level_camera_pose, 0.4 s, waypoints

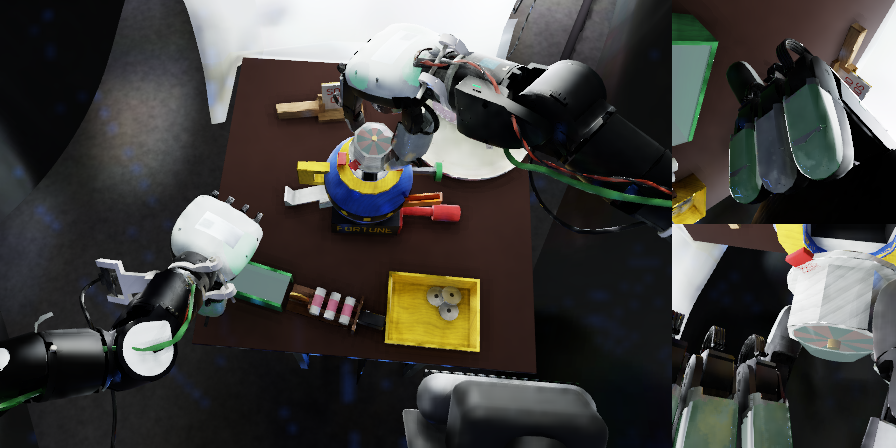R 46 577 323, -55 70 -45, 62 -2 -78, 45, tips 45 106 70, 47 37 75, 21 76 6, 35 74 -10, 48 73 -25. L -151 713 204, 24 97 -8, 31 0 95, 58, tips 30 -112 75, 31 -28 78, 20 -73 13, 36 -71 1, 49 -73 -16. Camera 767, 0 94 35, 100 0 0
R512644331445570455562498422045t500500500i500500500m500500500r500500500l500500500 L462678301524597492531500595058t500500500i500500500m500500500r500500500l500500500

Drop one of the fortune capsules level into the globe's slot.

R544644328444570455562499421024 L482676291525597492531500595057t500501500i500499500
